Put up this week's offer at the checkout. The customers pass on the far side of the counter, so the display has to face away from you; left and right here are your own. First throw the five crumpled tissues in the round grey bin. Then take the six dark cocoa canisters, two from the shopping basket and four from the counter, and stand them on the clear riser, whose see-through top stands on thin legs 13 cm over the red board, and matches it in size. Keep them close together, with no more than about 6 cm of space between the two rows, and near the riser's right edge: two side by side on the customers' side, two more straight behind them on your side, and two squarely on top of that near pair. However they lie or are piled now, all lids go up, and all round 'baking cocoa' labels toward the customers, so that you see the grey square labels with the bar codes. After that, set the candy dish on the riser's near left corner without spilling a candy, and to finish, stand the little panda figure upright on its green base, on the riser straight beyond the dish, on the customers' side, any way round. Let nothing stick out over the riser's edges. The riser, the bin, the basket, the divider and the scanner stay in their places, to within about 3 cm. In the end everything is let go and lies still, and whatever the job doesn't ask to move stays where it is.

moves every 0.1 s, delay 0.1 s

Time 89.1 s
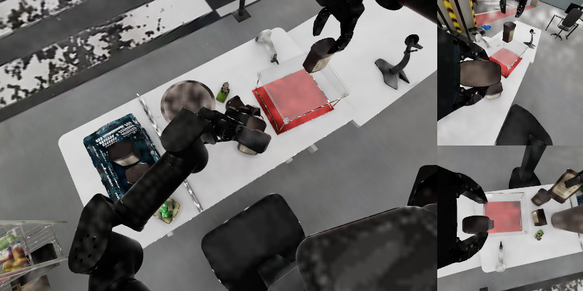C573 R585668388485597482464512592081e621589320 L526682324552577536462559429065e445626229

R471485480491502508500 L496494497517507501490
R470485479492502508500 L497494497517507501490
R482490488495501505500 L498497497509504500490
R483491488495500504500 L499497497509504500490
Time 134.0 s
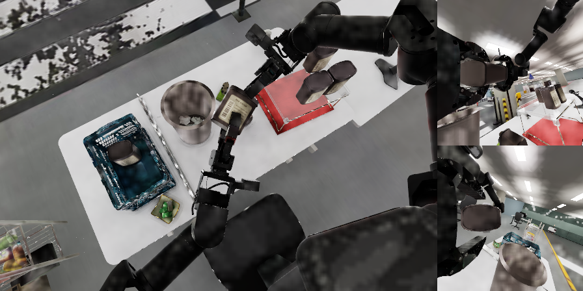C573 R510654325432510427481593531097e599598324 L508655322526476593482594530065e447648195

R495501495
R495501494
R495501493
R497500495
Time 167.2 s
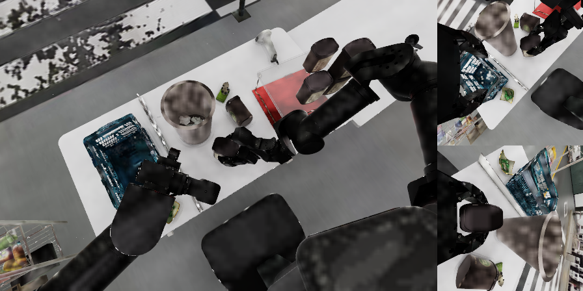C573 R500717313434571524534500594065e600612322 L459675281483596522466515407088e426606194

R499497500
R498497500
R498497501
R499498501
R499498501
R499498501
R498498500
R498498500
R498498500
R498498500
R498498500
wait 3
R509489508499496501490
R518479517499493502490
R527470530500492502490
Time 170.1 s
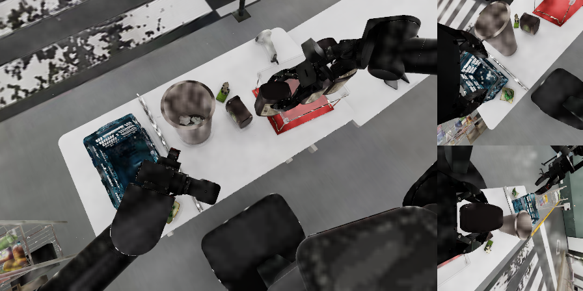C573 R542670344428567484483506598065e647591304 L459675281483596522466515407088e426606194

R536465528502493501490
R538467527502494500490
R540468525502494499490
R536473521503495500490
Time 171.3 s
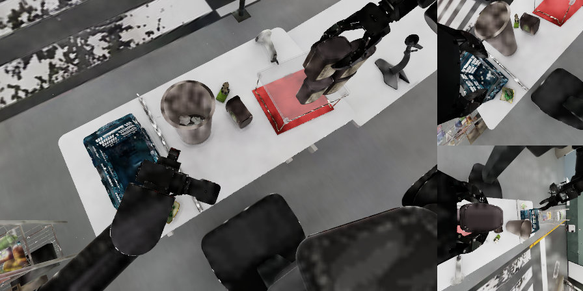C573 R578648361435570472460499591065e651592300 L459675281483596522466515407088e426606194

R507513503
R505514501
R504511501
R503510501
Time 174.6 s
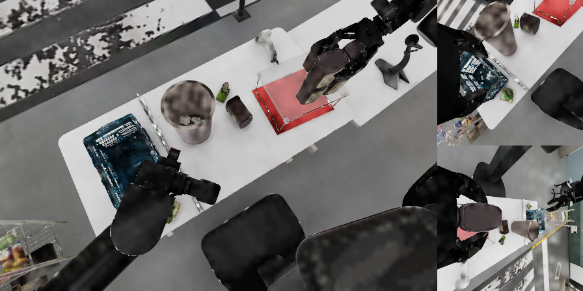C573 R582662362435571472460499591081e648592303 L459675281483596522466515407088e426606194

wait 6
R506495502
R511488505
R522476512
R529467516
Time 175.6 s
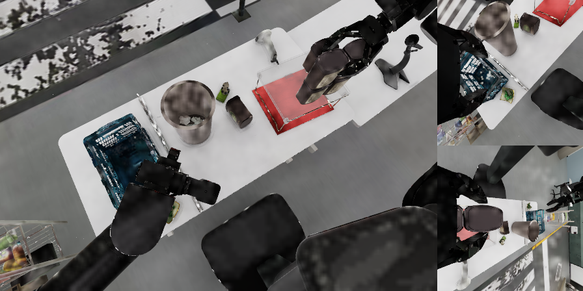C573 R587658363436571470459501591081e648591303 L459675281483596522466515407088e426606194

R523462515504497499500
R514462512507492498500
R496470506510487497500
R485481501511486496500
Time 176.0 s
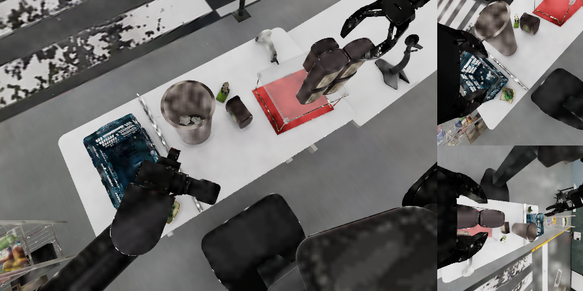C573 R593645368441575470450495586081e647588305 L459675281483596522466515407088e426606194

R478487495510484496500
R475489493510484496500
R473493493509484495500
R471494492509483495500
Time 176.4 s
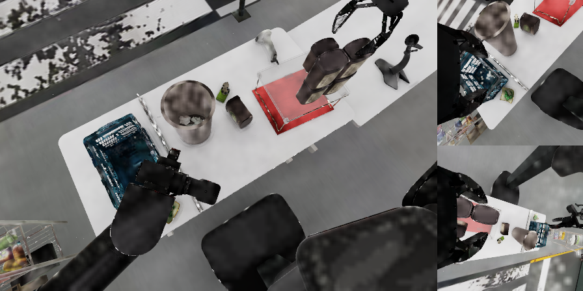C573 R585641365452582470433488574081e643584307 L459675281483596522466515407088e426606194

R470498491508483495500
R469501490507483495500
R469505490507483494500
R468508489507482494500e471483512
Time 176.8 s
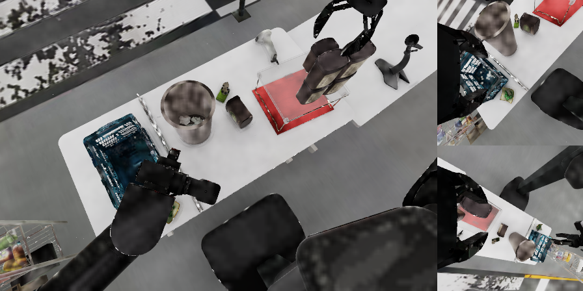C573 R573641362466589470417486554081e636578311 L459675281483596522466515407088e426606194

R468513489506483495500e470486512
R471517490506484495500
R482514493503489496500
R482516494503490497516
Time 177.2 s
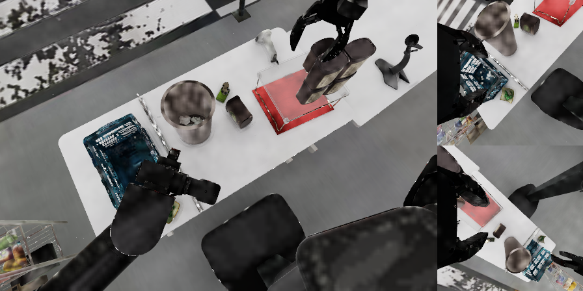C573 R559646358480594472406489531081e624573316 L459675281483596522466515407088e426606194

R479522495505489498516
R480520493504489498513
R481522493504490498505
R480527494505489499500
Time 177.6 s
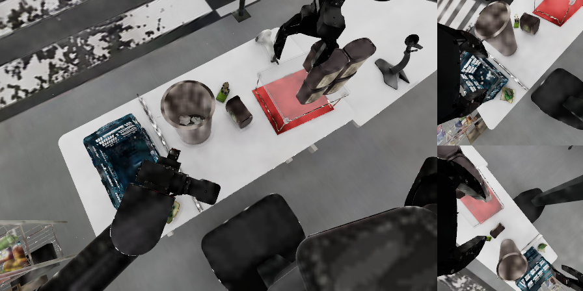C573 R553653357485596476402489518097e617573318 L459675281483596522466515407088e426606194

R481527493504489499500
R482528493504489499500
R482530495505489499500
R483528495504490499500
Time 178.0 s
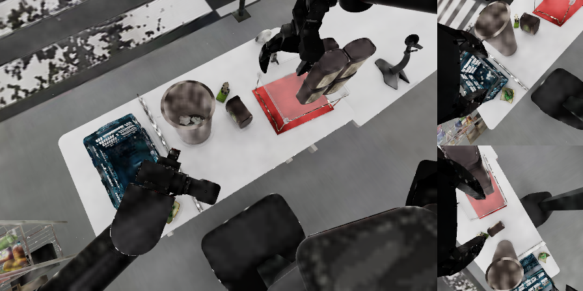C573 R544666355490598482401490499097e608575321 L459675281483596522466515407088e426606194

R483528495504489499500
R483530495505488499500
R485529495504489499500
R485529495504489499500
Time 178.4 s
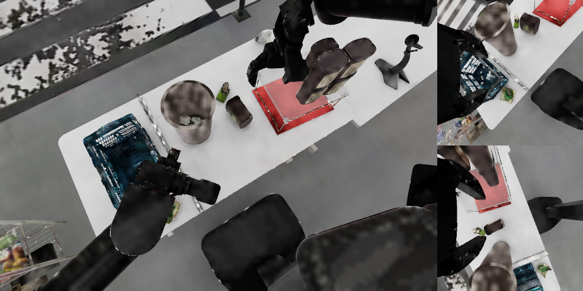C573 R538677354494599487402492485097e601578323 L459675281483596522466515407088e426606194

R484531496505488499500
R485526495504489499500
R486527496504490499500
R484530497505488500500
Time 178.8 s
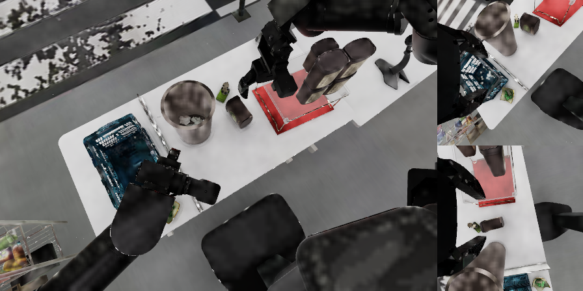C573 R532689353497600494406495466097e592584324 L459675281483596522466515407088e426606194

R486528495504489500500
R488528496503491499500
R489529498503492499500
R490528497503492499500
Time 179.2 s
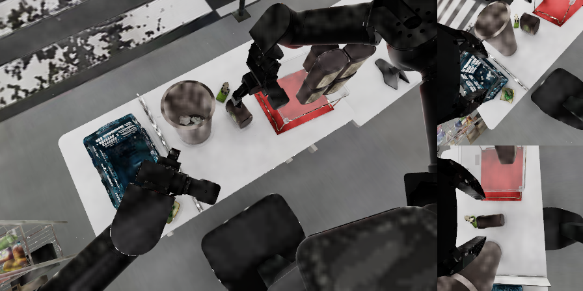C573 R527700352497600499411497454097e585588323 L459675281483596522466515407088e426606194

R493521498502494499500
R495517498501497500500
R497514500
R499513500500499500500
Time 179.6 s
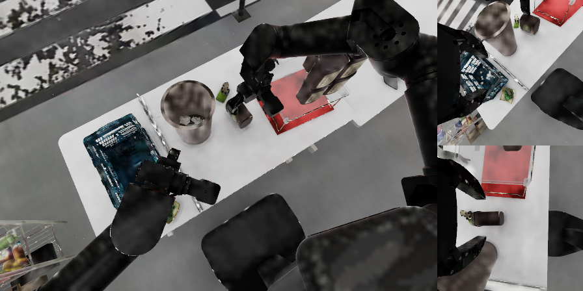C573 R524709351498600502415499447097e580593323 L459675281483596522466515407088e426606194

R499510500
R499509500
R499508500501499499500
R500508500
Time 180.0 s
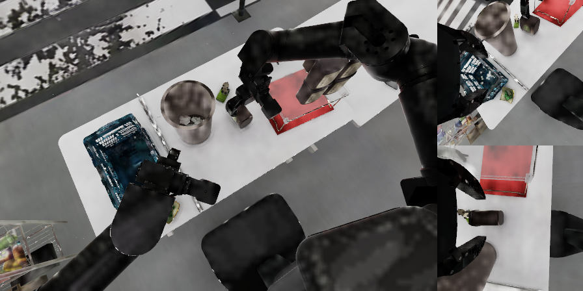C573 R524712351498600502416499446097e578596322 L459675281483596522466515407088e426606194

R500508500
R500507500
R500504500
hold
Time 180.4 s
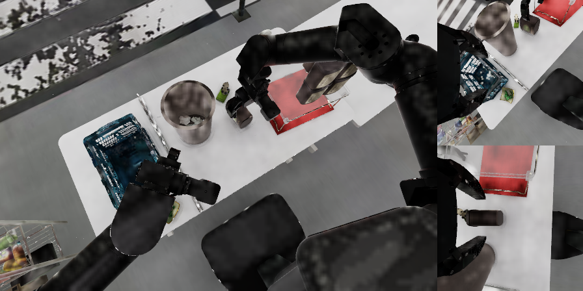C573 R524714351498600502416500446097e577597322 L459675281483596522466515407088e426606194

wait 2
R500515501
R499530501
R502526499500499500500
R502526500
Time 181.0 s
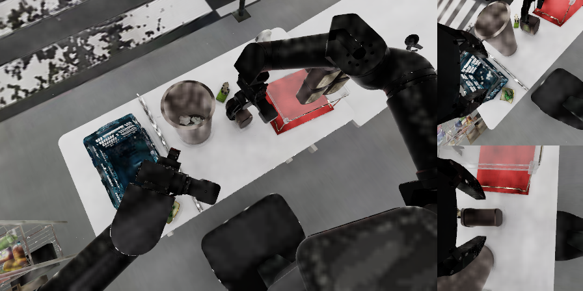C573 R523723351498600503416500445097e573603320 L459675281483596522466515407088e426606194

R500530502
R501529499
R502522499
R501518501
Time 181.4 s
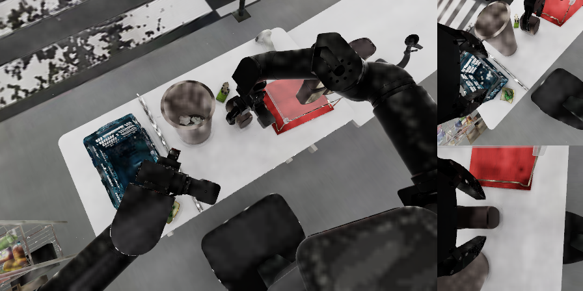C573 R523733352497600503416499445097e570611318 L459675281483596522466515407088e426606194

R501511500499500499460
R501503500500500499460
R500500501500500500460
R500499499500500500474
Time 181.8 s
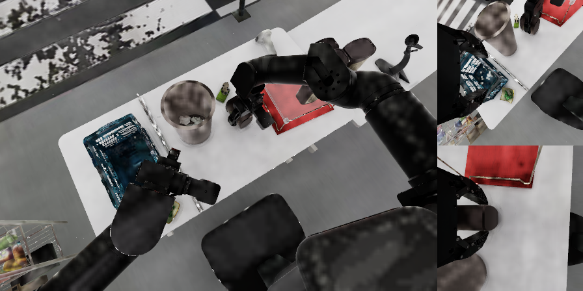C573 R523736351498600502416500445065e567614316 L459675281483596522466515407088e426606194

R500499500500500500486
R500499500500500500486
R500499500500501500486
R500493500
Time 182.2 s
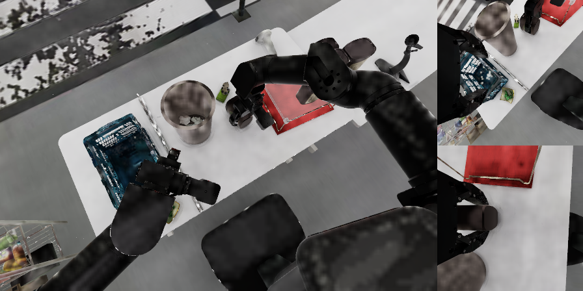C573 R523736351498600503416500445065e568613317 L459675281483596522466515407088e426606194

R500486500
R498476502
R497471502e515483509
R497481502e511491506
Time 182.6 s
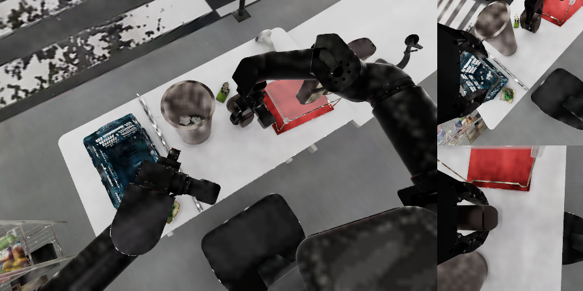C573 R524730351499600503416501445065e570610318 L459675281483596522466515407088e426606194

R495492499
R497498498
R498498500
R498498501
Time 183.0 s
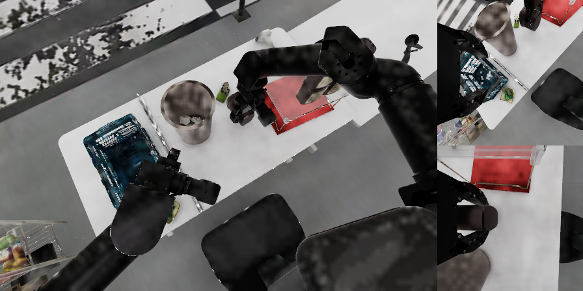C573 R524727351498600503416500446065e573608320 L459675281483596522466515407088e426606194

R498498501
R499498501
R499498500
R499498500
R499498501
R498498501
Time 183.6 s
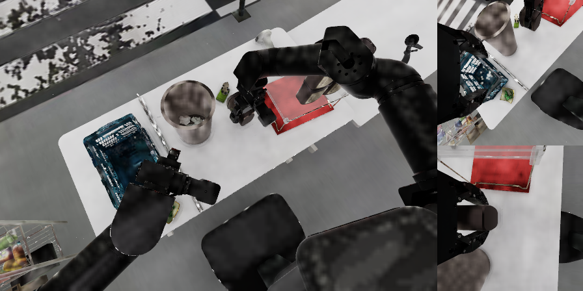C573 R523727351498600503416500445065e573608320 L459675281483596522466515407088e426606194

R498498501
R498498501
R498498501
R498498501
R498498501
R499498501
R499498501
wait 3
R499498491500505500490
R498497483500510500490
R498495472499513501490
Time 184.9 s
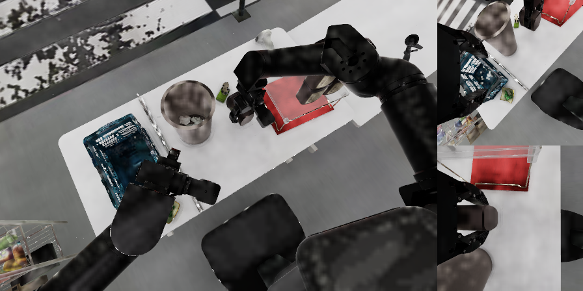C573 R523727350499600504413501450065e576607321 L459675281483596522466515407088e426606194

R497493467500515501490
R497492464500516501490
R497492464500516501490
R498494465500515500490
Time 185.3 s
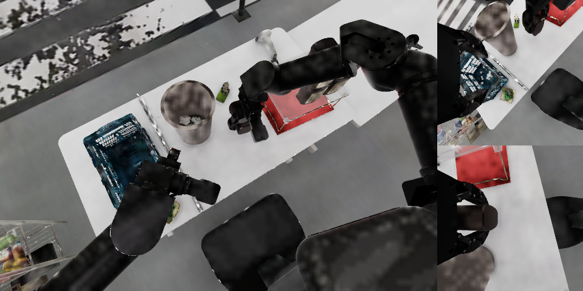C573 R522724338499600505404501473065e585604323 L459675281483596522466515407088e426606194

R498495464500515500490
R498495465500515501490
R501495465500515500490
R501499469501516500490
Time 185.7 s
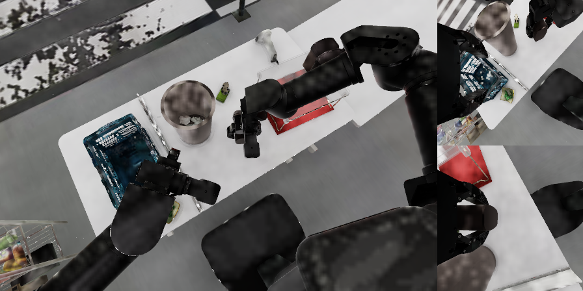C573 R522721325501600507400501500065e589605324 L459675281483596522466515407088e426606194

R500503472501515501490
R501504480500508500490
R500509489
R500512496500501500490
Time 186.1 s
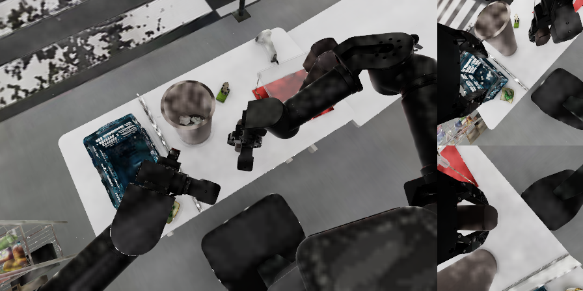C573 R522722318501600509401500513065e589607323 L459675281483596522466515407088e426606194

R501513498
R501511498
R500510499
R500510499
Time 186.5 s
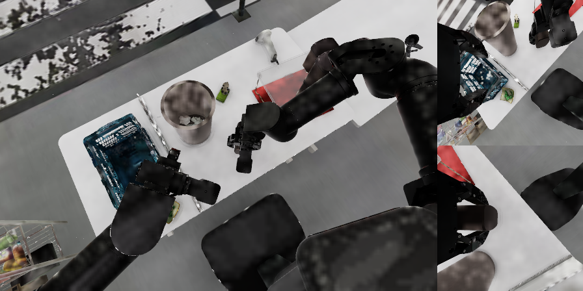C573 R522726317502600509401500515065e588610322 L459675281483596522466515407088e426606194

R501509499500501500490
R501509498
R500507498
R500504499
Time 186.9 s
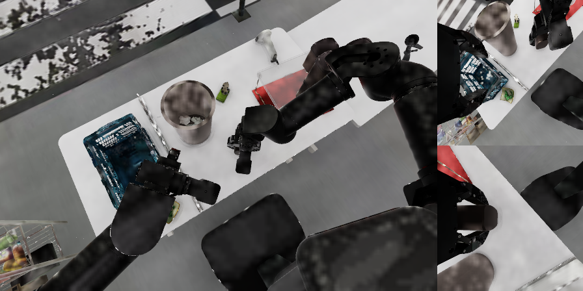C573 R522729317502600509401500515065e587612322 L459675281483596522466515407088e426606194

R500502500
hold
R500501499
R500501498
R500502498
R500502498
R500501498
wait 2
R501506499
R501511499501500500490
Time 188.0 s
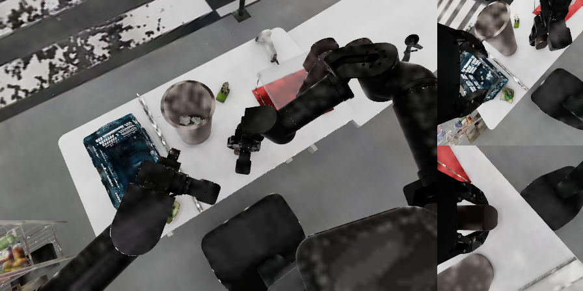C573 R522730317502600509401500516065e586612322 L459675281483596522466515407088e426606194

R501511499
R501509499
R500508501
R501509500
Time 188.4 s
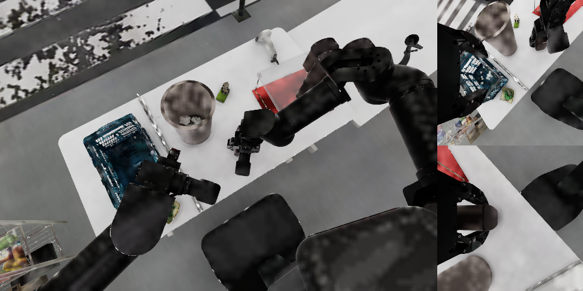C573 R522734317502600510401500516065e585614321 L459675281483596522466515407088e426606194

R501507499
R501506499
R500506500
R500504500501499500517
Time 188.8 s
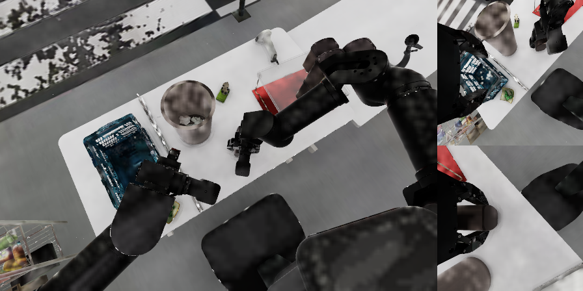C573 R522735317502600510401500516065e585616321 L459675281483596522466515407088e426606194

R501503499500499500517
R501502498500499500514
R501502498500500500506
R501502499
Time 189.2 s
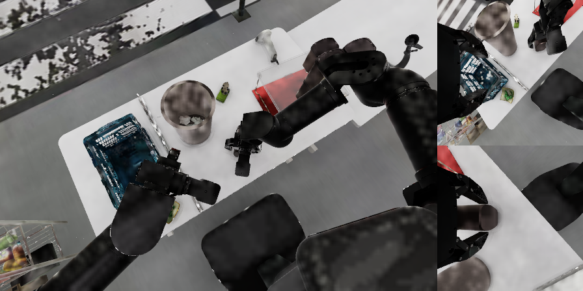C573 R522736317501599510401500515080e584616320 L459675281483596522466515407088e426606194

R501502497
R501502497
R501502498
R501502498
R501502498
R501502497
R501502497
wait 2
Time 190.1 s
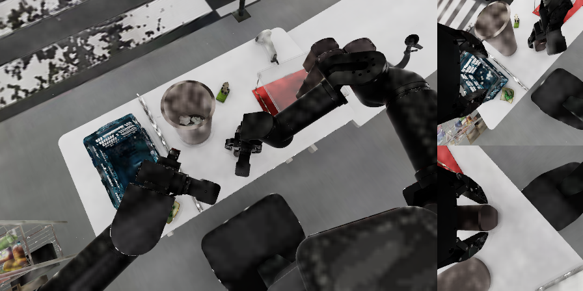C573 R522736317502599510401500515081e585615321 L459675281483596522466515407088e426606194

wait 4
R500492499
R500483499
R499467499
R498455498
R499452502499495503500
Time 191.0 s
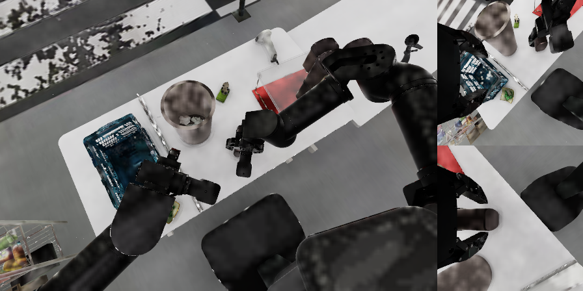C573 R523728315502599510401501515081e587611322 L459675281483596522466515407088e426606194

R502454507499490506500
R507468514498489507500
R509481516496488507500
R510489520494490506500
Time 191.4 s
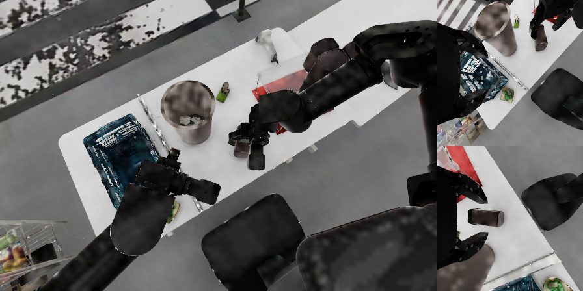C573 R524712317491600504400492498081e599600324 L459675281483596522466515407088e426606194

R509491523493493506500
R508494524491496504500
R508495524489498503500
R504495525488500502516
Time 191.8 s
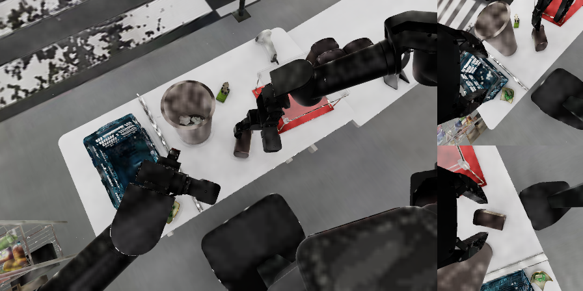C573 R527710323485598488402484490081e605598324 L459675281483596522466515407088e426606194

R504497524488501501516
R501497520488502500513
R499497518487503499506
R496495517488506496500
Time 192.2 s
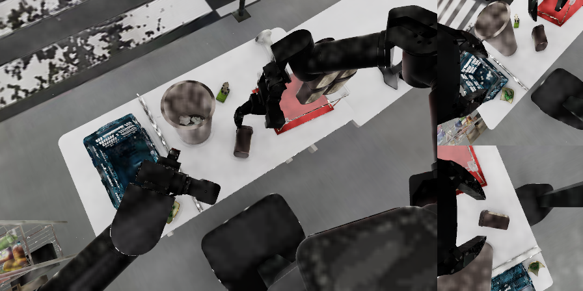C573 R528708329484594471402482495097e601601324 L459675281483596522466515407088e426606194

R496495517489509492500
R494498512490510491500
R493502509491511490500
R496507503495507493500
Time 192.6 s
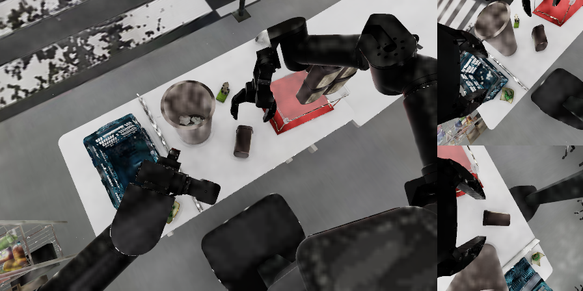C573 R526706333491589455401496511097e589608323 L459675281483596522466515407088e426606194

R497510500499503498500
R499509497499502499500
R499508498
R499507498
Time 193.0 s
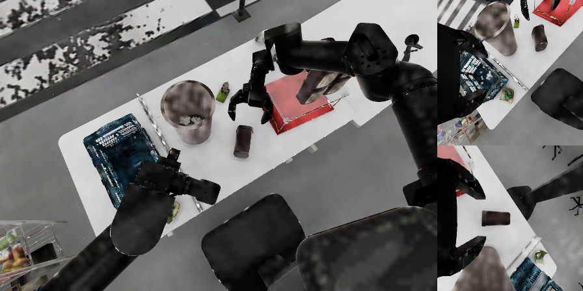C573 R525710332492588454401498514097e585612322 L459675281483596522466515407088e426606194

R499506498500501499500
R499506498
R500505498499501499500
R501503500
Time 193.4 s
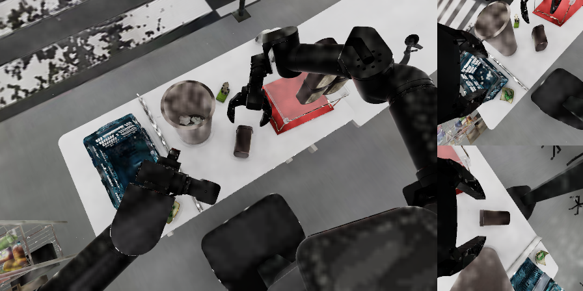C573 R524712331492588453401499515097e584613321 L459675281483596522466515407088e426606194

hold
hold
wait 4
R498511495
R496523491
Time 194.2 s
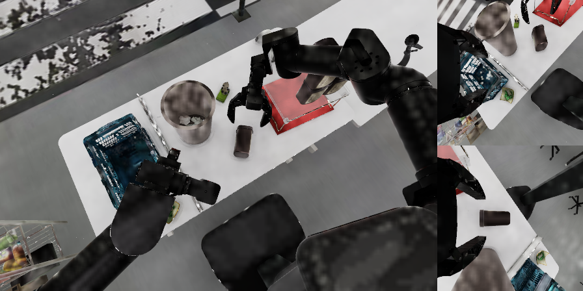C573 R524714331492588453401499516097e583616320 L459675281483596522466515407088e426606194

R497531485
R499533484
R500527486
R500525487
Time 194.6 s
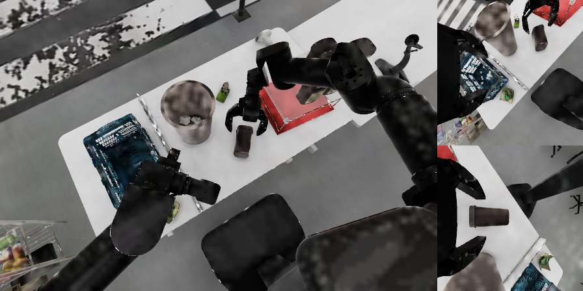C573 R523724326492588453401499516097e580621318 L459675281483596522466515407088e426606194

R499525488
R501517492
R501511495
R500510497
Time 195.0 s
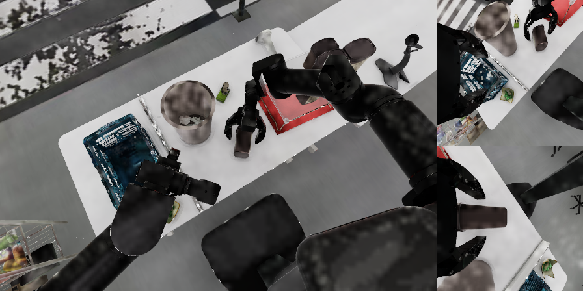C573 R522732321492588453401500516097e577626315 L459675281483596522466515407088e426606194

R500507496500500500460
R501503499500500500460
R501500501501500500460
R500500501501500500473
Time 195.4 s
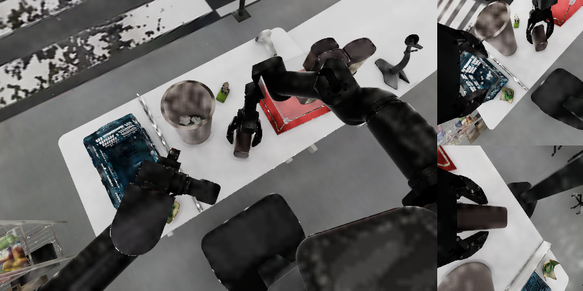C573 R522734320492588453401500516065e577628314 L459675281483596522466515407088e426606194

R500500501500500500486
R500500501500500500486
R500500501500500500486
R500493501
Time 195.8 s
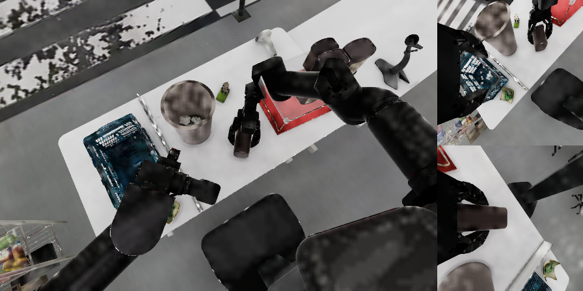C573 R522734320492588453401500516065e578627315 L459675281483596522466515407088e426606194

R500486500
R499477501
R498473501
R498482501
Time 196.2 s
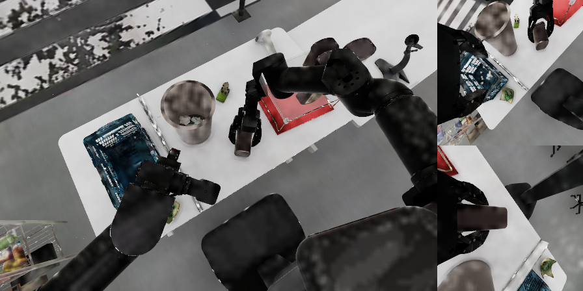C573 R523728320493588453401500516065e581622318 L459675281483596522466515407088e426606194

R499492501
hold
hold
R499499501
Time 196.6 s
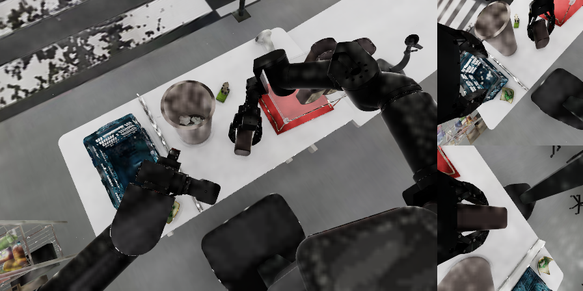C573 R522726320492588453401500516065e583618319 L459675281483596522466515407088e426606194

R499499501
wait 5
R502490513504502496490
R504481524507505493490
R503475529508506493490
R505477528508505492490
R505480525507504492490
